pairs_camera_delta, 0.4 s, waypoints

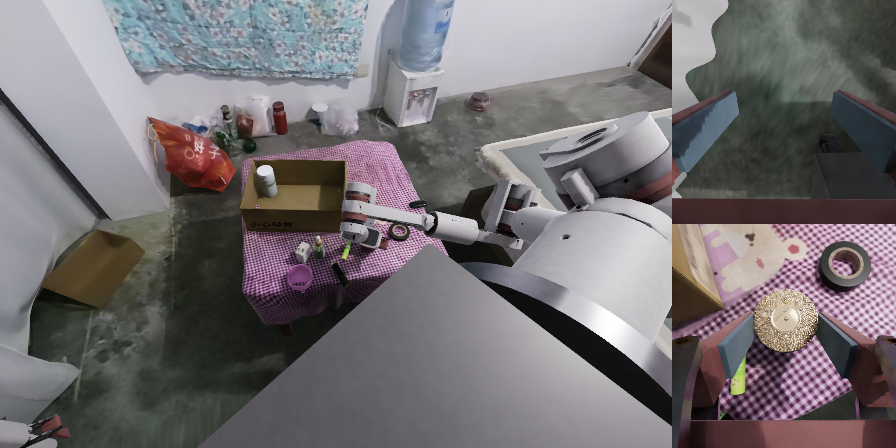R 90 45 900, 19 12 98, 94 27 -21, 54. L -610 475 672, 0 60 80, 75 -53 40, 78. Base. Head -42 51. Camera 781, 0 -62 -79

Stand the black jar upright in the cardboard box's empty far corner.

R: position x=-10 y=-29 z=-53 rotation rx=+0.2 ry=-0.7 rz=+0.2 grip=-12 | L: position x=+0 y=-1 z=+0 rotation rx=-0.1 ry=+0.1 rz=+0.1 | base forward=+0 left=+0 turn_left=+0.0 | head pan=+0.1 tilt=-0.1
